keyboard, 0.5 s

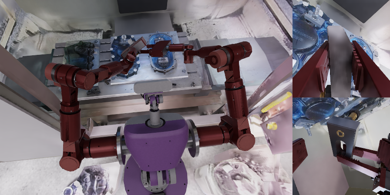R -23 846 799, -88 36 31, -43 -34 -84, 81. L -91 831 829, 1 53 85, 82 -49 30, 20. Camera 1099, -2 89 45, 100 2 0

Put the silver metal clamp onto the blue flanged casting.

R> a13 f4 w7 k1 q1 x11 L> x20
